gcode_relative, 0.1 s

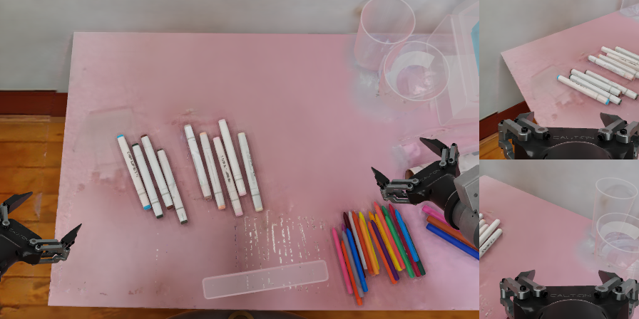R 416 -264 130, 65 34 -68, 52 -85 7, 98. L 318 307 119, 64 -34 -69, -52 -85 -6, 100. Camera 117 0 1097, 28 0 -96, 1 -100 0

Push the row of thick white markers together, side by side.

T1 G91 G1 X0.5 Y17.2 Z-3.3 A-1.8 B1.1 C4.8 S92.8
T2 G91 G1 X9.0 Y-4.2 Z-3.1 A2.0 B1.2 C-4.6 S92.4
